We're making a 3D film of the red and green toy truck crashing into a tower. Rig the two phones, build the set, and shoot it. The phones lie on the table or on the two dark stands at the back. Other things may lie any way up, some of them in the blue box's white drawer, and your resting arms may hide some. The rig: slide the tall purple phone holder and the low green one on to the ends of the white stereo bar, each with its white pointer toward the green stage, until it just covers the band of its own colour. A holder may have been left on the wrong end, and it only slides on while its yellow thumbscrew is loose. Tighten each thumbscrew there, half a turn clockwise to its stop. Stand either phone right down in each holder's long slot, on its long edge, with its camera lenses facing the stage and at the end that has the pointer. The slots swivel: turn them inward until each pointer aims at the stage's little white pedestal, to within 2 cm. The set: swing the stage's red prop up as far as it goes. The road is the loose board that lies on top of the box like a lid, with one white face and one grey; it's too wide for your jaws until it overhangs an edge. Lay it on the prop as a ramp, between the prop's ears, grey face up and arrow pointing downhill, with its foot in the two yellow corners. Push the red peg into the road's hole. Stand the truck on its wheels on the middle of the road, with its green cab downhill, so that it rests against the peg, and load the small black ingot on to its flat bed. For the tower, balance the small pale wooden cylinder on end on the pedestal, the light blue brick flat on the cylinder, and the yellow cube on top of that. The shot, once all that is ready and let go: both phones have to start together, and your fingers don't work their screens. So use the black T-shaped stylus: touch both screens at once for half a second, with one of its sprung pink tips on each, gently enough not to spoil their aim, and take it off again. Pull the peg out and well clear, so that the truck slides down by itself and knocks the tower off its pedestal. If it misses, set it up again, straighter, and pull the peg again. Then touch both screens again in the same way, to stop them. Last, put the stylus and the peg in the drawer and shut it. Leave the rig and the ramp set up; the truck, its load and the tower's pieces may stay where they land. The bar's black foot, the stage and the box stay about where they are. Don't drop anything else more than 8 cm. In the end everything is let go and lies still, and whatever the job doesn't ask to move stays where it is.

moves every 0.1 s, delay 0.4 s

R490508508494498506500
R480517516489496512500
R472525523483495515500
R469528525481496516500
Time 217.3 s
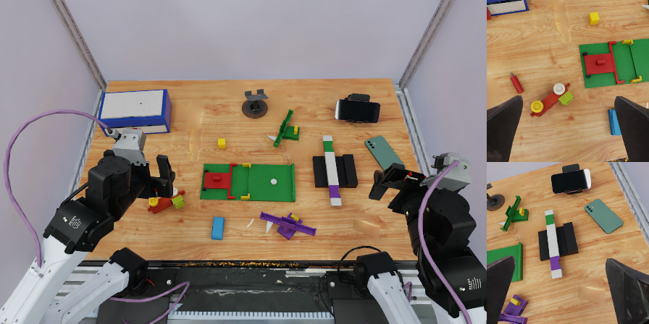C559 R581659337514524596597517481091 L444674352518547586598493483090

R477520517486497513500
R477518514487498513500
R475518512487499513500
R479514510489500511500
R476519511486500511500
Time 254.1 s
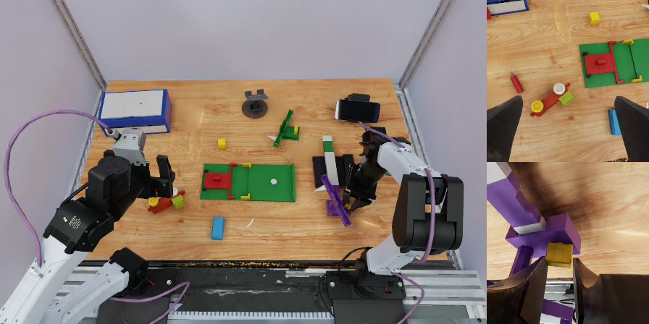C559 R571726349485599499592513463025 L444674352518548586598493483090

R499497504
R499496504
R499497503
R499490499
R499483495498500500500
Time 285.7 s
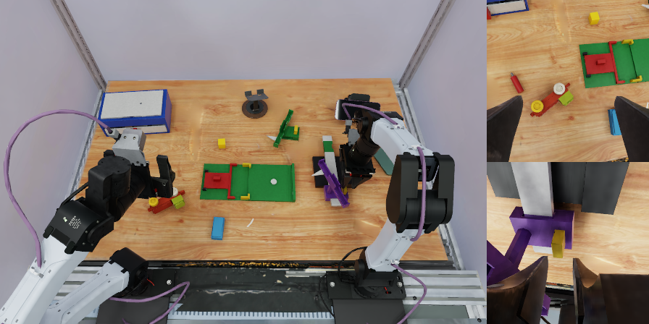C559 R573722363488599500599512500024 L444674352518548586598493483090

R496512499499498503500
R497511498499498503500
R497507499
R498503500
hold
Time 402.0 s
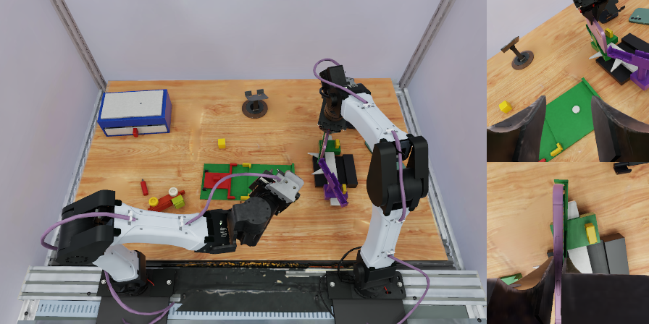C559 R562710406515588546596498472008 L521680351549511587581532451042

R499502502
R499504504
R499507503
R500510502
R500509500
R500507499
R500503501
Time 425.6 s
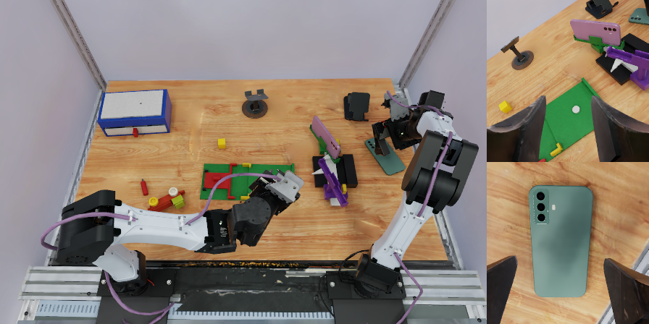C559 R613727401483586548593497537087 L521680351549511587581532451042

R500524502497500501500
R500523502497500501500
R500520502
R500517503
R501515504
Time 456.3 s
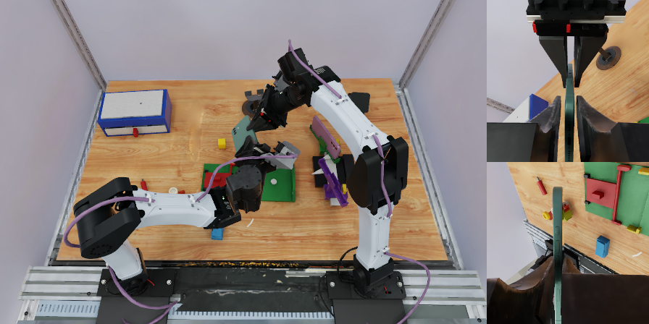C559 R502683387434574512572567483008 L505675376519500598571569487041

R498490501503500502493
R498490501503500502493 L497501495499498501500
R498490501503499502493 L495501490499497502500
R498490501503499502493 L493503482498496503500
R498491501503499502493 L494504472497497503500
R498492501503499502493 L495514462493499505488
R499494500 L494525458489499507488
R499494499 L493529468490499508490
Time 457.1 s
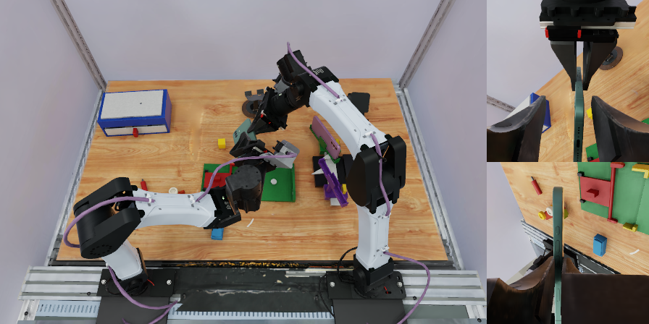C559 R502683387434574512572567483008 L504675376516500599571569489043

R500495499 L488535478486496506500
R500496499 L484538485483494503500
R500498499 L482537489479491498500
L484529492478489493500
L485527495477488490500
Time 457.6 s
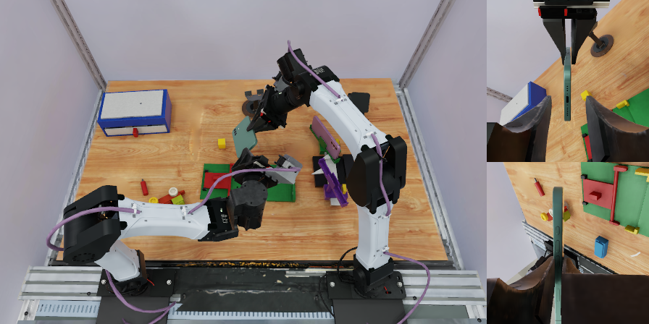C559 R502682388433573514571568484008 L503679364516510598569570482031

L485531498475487490500
L485540499474488492500
L487544498472488493500
L488547496472489494500
L489545496472490494500
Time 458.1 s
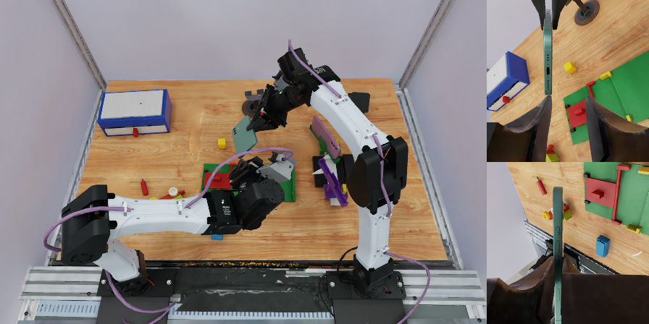C559 R501681387433573513571569485008 L500685363508532594580554475031

L490543495472490493500
L490542495472490493500
L492541495472490493500
L492540494472490494500
L492539494472490494500
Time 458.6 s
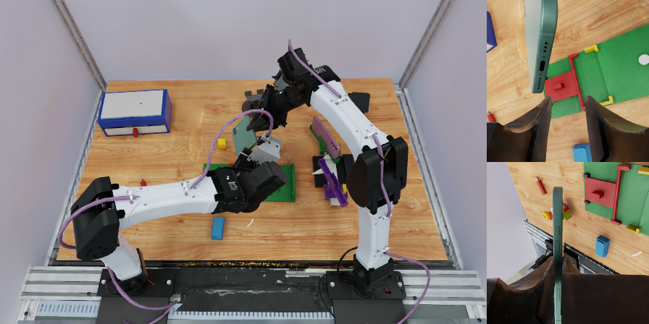C559 R501681387433573513571569485008 L496697365500558581589536474031

L492539494471491494500
R500501495496500500493 L493531494478493496500
R499501491494500500493 L494525493484496499500
R498501491494500501493 L494522488489498503500
R498500490494500501493 L491521489491499505500
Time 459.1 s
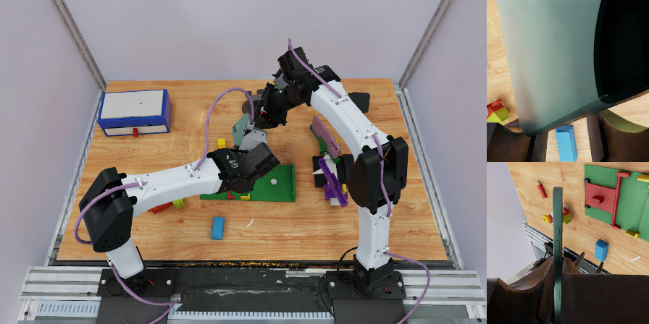C559 R502681390433572517572569488008 L494706366500578562596518477030

R498500490494499502493 L490521491491499506500
R498499491494499502493 L490521491492499506500
R497499491495499502493 L489521491492499506500
R497499491495499502493 L488520492492499507500
R497499491495499502493 L488520492492498507500
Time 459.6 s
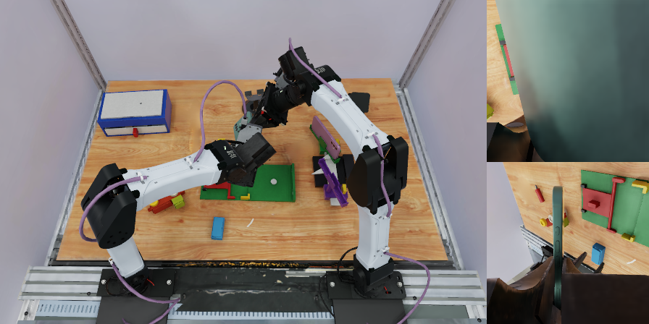C559 R502682390434573518572568488008 L495707366503581558597512478030

R497499491495499502493 L488520492492498507500
R497499491495499502493 L488520492493498507500
R497499492495499502493 L488520493493498507500
R496499492496499502493 L488521493493498507500
R497499492496499502493 L488520493493498507500
R496498493496499502493 L488520493493498507500
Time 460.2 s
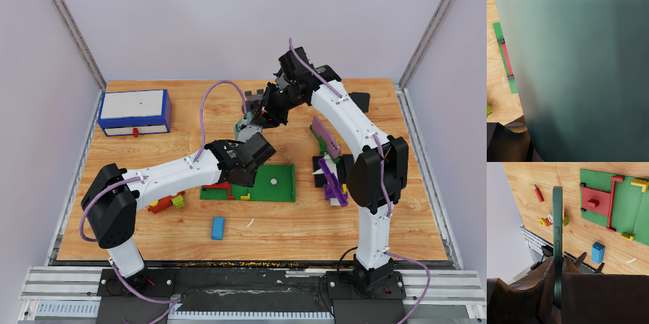C559 R503682390434573517572568487008 L495707366503582558597512478030

R497499492495499502493 L488521493493498507500
R497499492495499502493 L488521493493498507500
R496498492496499502493 L488521493493498507500
R496498493496499502493 L488521493493498507500
R496498493496499502493 L484516487492498509500
R496498493496499502493 L480511481491497510500
R496498493496499502493 L480504478491498510500
R496498494497498502493 L481498476492498509500
R496498497 L483493477493498508500
R498499500 L486489479495498506500
R500501503503500499493 L490490484496498504500
R502504506504501498493 L493491487498499503500
R504506509505502497493 L495493490
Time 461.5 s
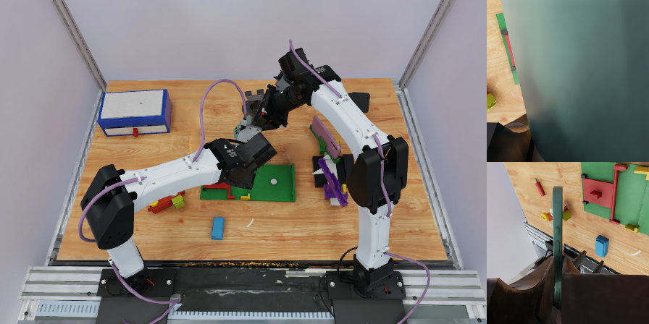C559 R502681387433573512571569483008 L493704362500584555597514478030

R505506510505502497493 L496495492
R505506511505502497493 L497496493
R505506511505502497493 L497496494
R505506510505502497493 L498496494
R505505509504502497493 L498496494
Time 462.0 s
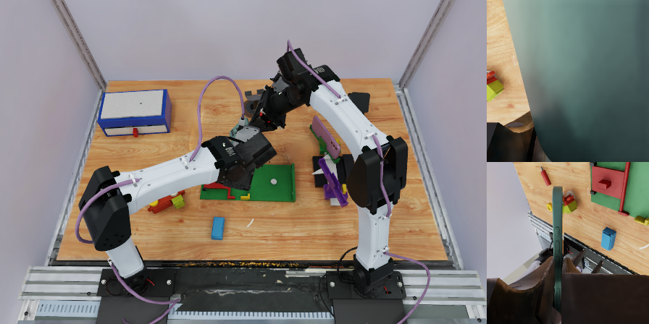C559 R500680385430571509569570483008 L492702360498585553597515479030

R504505507503502498493 L498496495
R504503505 L498497497
R502502503 L498498499
L498499501
R500498500
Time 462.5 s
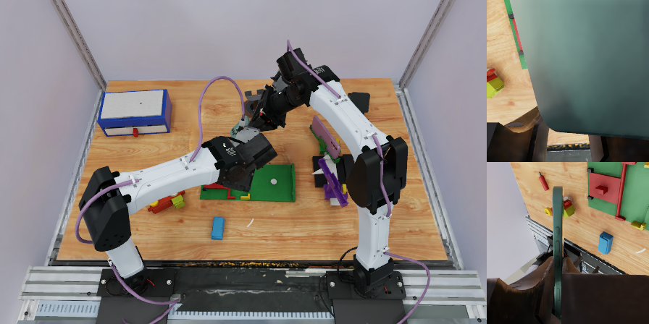C559 R501681387432572512571569485008 L492701358498585552596516478030

R500498499
R500498499
R500498499
hold
hold
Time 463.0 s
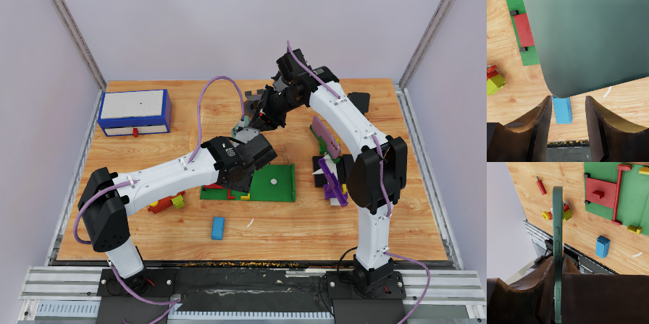C559 R501682387433573513571569485008 L491701358497585552596516479030

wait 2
R507501496500499497493
R515502493502497494493
R524503491504496491493
R531504490505495489493
R540506488507494486493
R547509487509493483493
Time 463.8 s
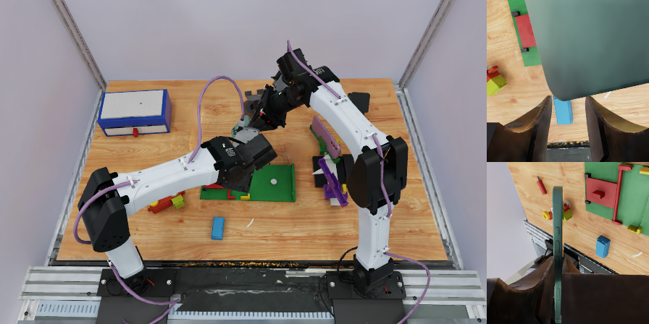C559 R502681387433573514572568488008 L491701358497585552596517479030

R551512485510493481493 L503511504494499496500
R553513484511493479493 L506522507489497492500
R545512486510493482493 L507527508487497491500
R545513487510493481493 L503539510483495492500
R546515487510493480493 L499549508480496495500
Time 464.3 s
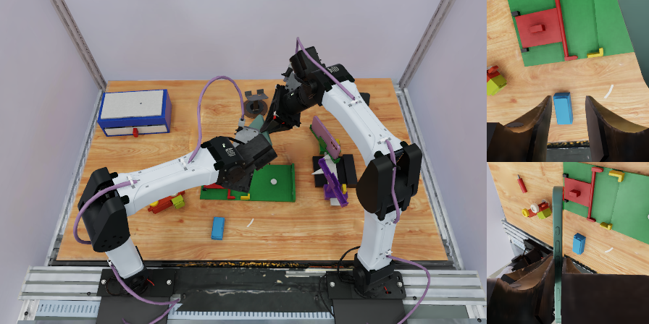C559 R516680383443579520581558501008 L491701358498585552597515479030

R543516488508494481493 L497550505480496496500
R545515488509494481493 L493553504479496497500
R547515489510493480493 L490552505479495497500
R543515491509494481493 L491546504482496498500
R544514494511494481493 L491543501483496499500
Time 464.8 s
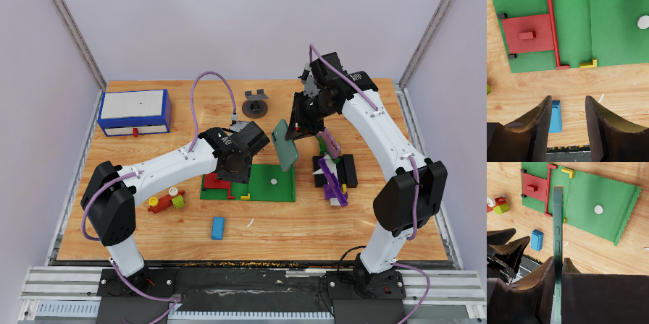C559 R531682378456585529590541514008 L491710365501592540599504487030

R543513496513494480493 L492536498486498499500
R539514498511495482493 L495530496488499499500
R534514497510496483493 L497523494490500499500
R529513499508497486493 L498519492492501499500
R525516498506497487493 L499515491493501500500
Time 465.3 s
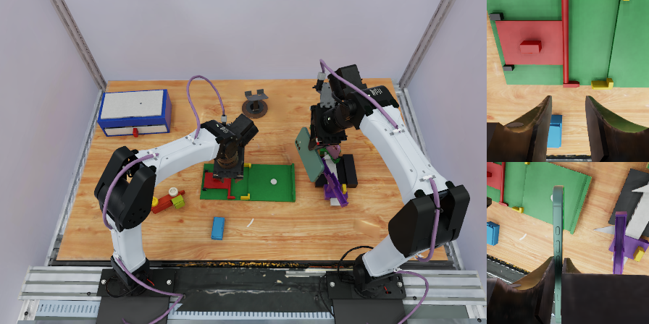C559 R546685371470588538594522525008 L486721370500596526600501496030

R523514499505498488493 L499514492493501500500
R518511502504499490493 L498514491493501500500
R514511502503499492493 L498514492493501500500
R512511503501500493493 L497513492494501500500
R511512502500500493493 L497510493496501501500
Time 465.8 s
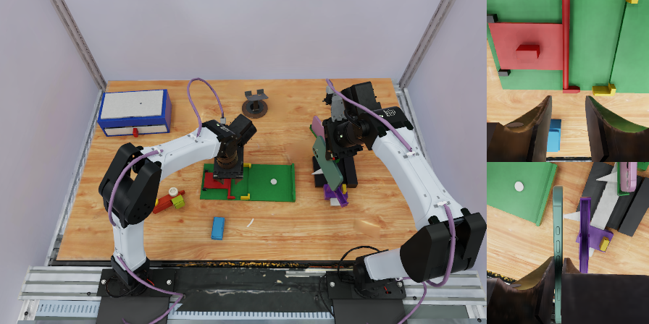C559 R555688367478587544595509530008 L487723370500597524600500496030

R511511501500501493493 L497506495497501501500
R511511500500500494493 L499503497
R511511500500501494493
R509509502500501495493
R507508504500501495493
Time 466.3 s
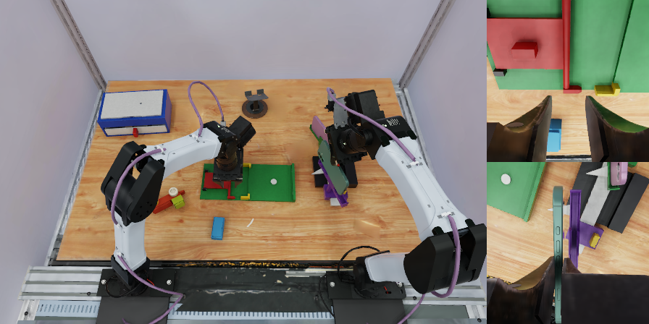C559 R557690365481587546594504533008 L486726368501598519600500495030

R506507506500501496493
R506507506500501496493
R506507506500501496493
R506507506499501496493
R505506505499501496493
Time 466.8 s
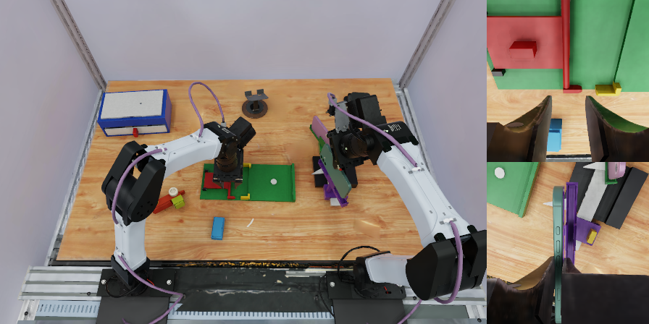C559 R558691364482587546594502533008 L486726368501598518600500495030

R504505504499501497493
R502505503
R500504502
R500503501
hold
